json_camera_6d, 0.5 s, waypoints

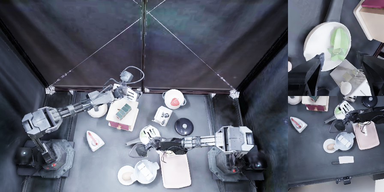R 30 216 1200, -30 -2 95, -47 -87 -17, 59. L -47 -29 1198, 53 -17 83, -82 -37 44, 66. Camera 1242, 2 -45 -89
{"right": {"position": [0.030, 0.216, 1.200], "rotation": [-0.829, 0.500, -0.250, -0.470, -0.866, -0.172], "gripper": 0.059}, "left": {"position": [-0.047, -0.029, 1.198], "rotation": [-0.235, 0.911, 0.338, -0.817, -0.373, 0.439], "gripper": 0.066}}

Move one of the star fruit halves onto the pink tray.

{"right": {"position": [0.010, 0.210, 1.247], "rotation": [-0.850, 0.470, -0.238, -0.440, -0.882, -0.169], "gripper": 0.059}, "left": {"position": [-0.047, -0.029, 1.197], "rotation": [-0.234, 0.912, 0.338, -0.817, -0.373, 0.439], "gripper": 0.067}}
